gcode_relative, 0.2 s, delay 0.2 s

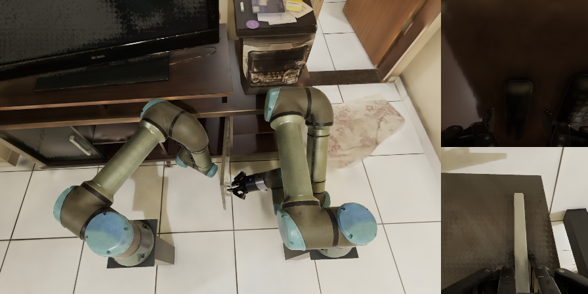R 263 -14 226, 8 75 -66, -99 11 1, 17. L 678 166 38, 57 2 -82, -3 100 0, 62. Camera -129 24 1408, 46 0 -89, -4 -100 -2

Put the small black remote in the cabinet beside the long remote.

T1 G91 G1 X0.0 Y0.0 Z0.0 A0.0 B0.0 C0.0 S0.0
T2 G91 G1 X-34.2 Y5.7 Z43.8 A0.0 B0.0 C0.0 S62.5
